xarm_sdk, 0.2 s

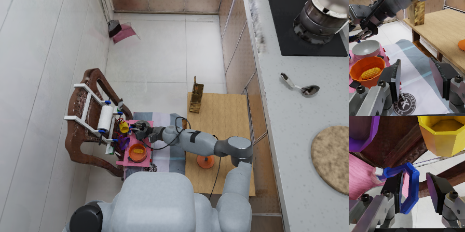R 483 234 200, 33 80 -50, 69 15 71, 32. L 181 121 279, 87 -35 -34, -38 -93 0, 35. Camera 28 -34 1420, 41 2 -91, 5 -100 1
right.set_servo_cartesian([483.5, 233.6, 199.9, 125.1, -30.1, 137.9])
right.set_gripper_position(271)
left.set_servo_cartesian([180.7, 120.9, 279.0, 179.4, -70.1, -21.5])
left.set_gripper_position(294)

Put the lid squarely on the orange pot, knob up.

right.set_servo_cartesian([484.1, 233.7, 198.5, 125.1, -30.1, 138.0])
right.set_gripper_position(278)
left.set_servo_cartesian([180.8, 120.8, 278.8, 179.6, -70.2, -21.6])
left.set_gripper_position(293)
